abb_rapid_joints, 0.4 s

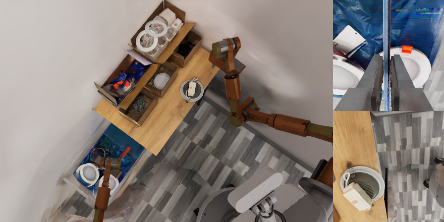R joints 9 98 115 -89 147 -132 -121, 564 -305 153, -1 -1 -100, -97 -25 1, 84. L joints 4 59 -36 -60 -47 79 30, 527 447 -261, -5 12 -99, -93 -36 0, 4. Camera 317 171 1295, 20 -13 -97, -56 -83 -1
T_ROB_R: MoveAbsJ [8.5,97.8,114.8,-89.1,146.5,-131.6,-120.8], vmax, fine, tool0;
T_ROB_R: g_MoveTo 84.0;
T_ROB_L: MoveAbsJ [4.3,58.6,-36.3,-60.0,-47.0,79.1,29.5], vmax, fine, tool0;
T_ROB_L: g_MoveTo 4.3;

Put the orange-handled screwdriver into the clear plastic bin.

T_ROB_L: MoveAbsJ [4.3,58.8,-36.2,-59.6,-46.9,78.8,29.6], vmax, fine, tool0;
T_ROB_L: g_MoveTo 0.0;
